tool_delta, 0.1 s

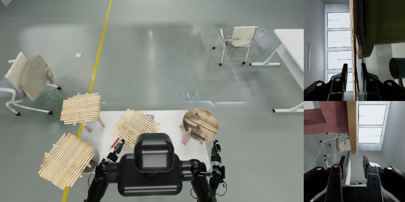R 527 1181 344, 24 6 97, 1 -100 5, 33. L -207 1169 342, 47 6 88, -5 100 -4, 25. Camera 1431, 1 85 52, 100 -2 0

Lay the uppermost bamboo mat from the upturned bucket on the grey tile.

R500500500500500500499 L500499500502480498501
